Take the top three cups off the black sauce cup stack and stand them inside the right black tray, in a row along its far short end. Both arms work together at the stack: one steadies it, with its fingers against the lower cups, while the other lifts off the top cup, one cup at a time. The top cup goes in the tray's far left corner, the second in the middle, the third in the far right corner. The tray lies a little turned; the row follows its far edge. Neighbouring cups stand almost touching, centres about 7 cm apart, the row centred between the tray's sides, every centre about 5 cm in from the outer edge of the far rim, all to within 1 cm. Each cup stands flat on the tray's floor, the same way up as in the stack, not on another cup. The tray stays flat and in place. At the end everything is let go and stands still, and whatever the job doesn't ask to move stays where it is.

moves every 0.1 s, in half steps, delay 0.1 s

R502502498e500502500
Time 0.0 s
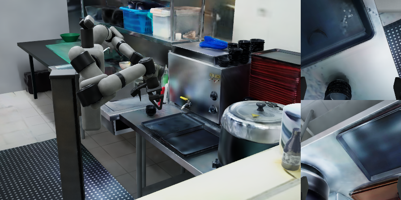C520 R505641626526596506492496600089e437605559 L491668718502600500401502487089e431582767

R505508497504504501500e496504499 L499500496
R513512492510508501500e492510497 L499500496
R520518487514512502500e490516497
R529518484520516501500e488522496
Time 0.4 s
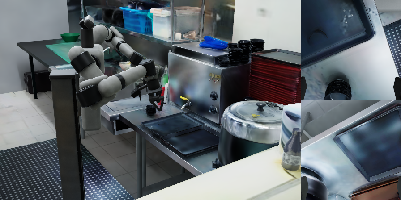C520 R506644625524596512496489599090e436606559 L491668718502600500401502487089e431582767

R534514489524516499500e488526496
R535514495529516498500e488532498
R536512505533516497500e490536501
R532514515535514497500e491540505
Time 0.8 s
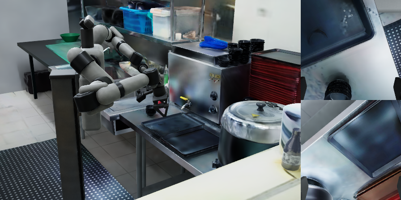C520 R513648624525592529508468595090e434612559 L491668718502600500401502487089e431582767

R531512527537510497500e497542508
R529504538537506495500e503544510
R528498546537504495500e506544513
R523492552535502495500e508542515
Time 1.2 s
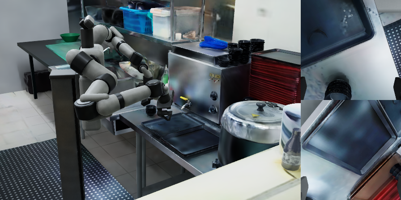C520 R517651629527583548512447584090e434619560 L491668718502600500401502487089e431582767

R518488555533500495500e510538516
R516486555529500494500e510534516
R511484548523498493500e510528516
R507484539517498494500e508520511
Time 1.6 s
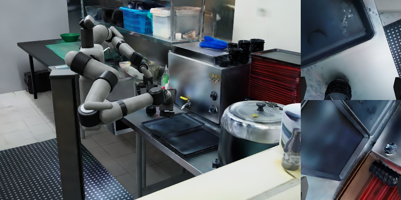C520 R521650641528569567511428569090e436626563 L491668718502600500401502487089e431582767

R504488527511498495500e507512507
R502494512e503506505
R501496506
R499498504
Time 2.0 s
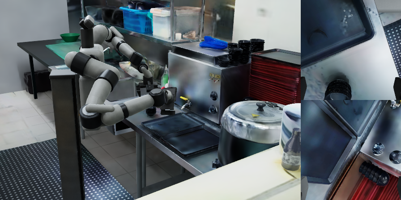C520 R521649644528565571510425565090e437628564 L491668718502600500401502487089e431582767

hold
hold
R499500504
hold
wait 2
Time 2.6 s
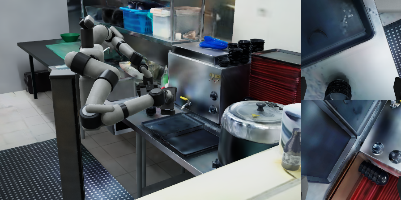C520 R521649644529565571509425565090e437628564 L491668718502600500401502487089e430582767

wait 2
R499504520499502506500 L498502512492498497500
R499510538500506512500 L499504524486496496500
R496516570499508522500 L494510556477488493500
R499520589500512530500 L490516567467486491500
R497516607499514532500 L485522591463482491500e426442493
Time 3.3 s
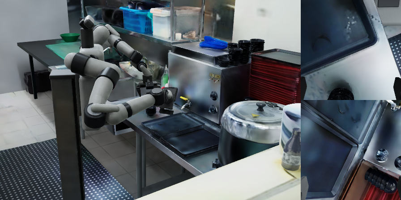C520 R520654658521568570527427563090e443630567 L492669723509598481401506485089e421577768

R504510616501518533500 L484522599459480488500e443454490
R498510625503516535500 L491514594458482486500
R498510625505518537500 L497512592460482486500
R497518621505520539500 L485524591457482490500
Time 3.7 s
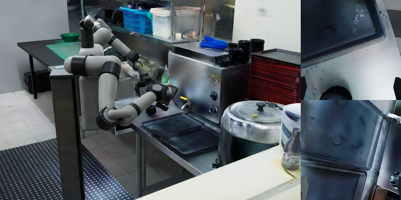C520 R518658679512572568549436559090e453637578 L490671738519588456404508474089e413571767

R486520623505518539500 L486522583455484488500
R480520624505518539500 L488530587457484488500
R478522624505518539500 L486540583455486490500
R472524623505516539500e527524605 L486558573453488489500
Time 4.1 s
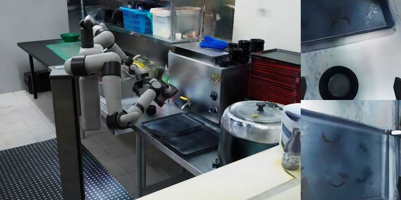C520 R513664707499572569575455548090e460647601 L488675759535565432409508460089e416582770

R469524621503516539500e519518606 L485572575453488489500
R465522620503518539500 L483580560461488492500
R460520622505518539500 L484584544466490495500
R458520613505516537500 L487564522474496496500
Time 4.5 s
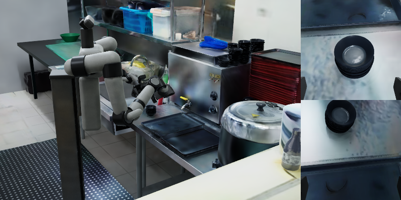C520 R506669731487570571590478538090e463651622 L486687774545542421412502452089e422606770

R457522603503516535500 L494548513480494495500
R469518578504512527500 L494526501490500499500
R475512561503508521500 L500510502
R484512538502506516500 L501502496
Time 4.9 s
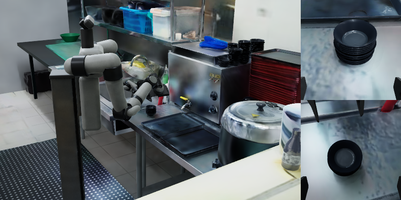C520 R500672746481566573595493530090e461652636 L486693776547535419414500450089e424621766

R486512528500504512500
R488508516501502508500
R491506507
R496506499
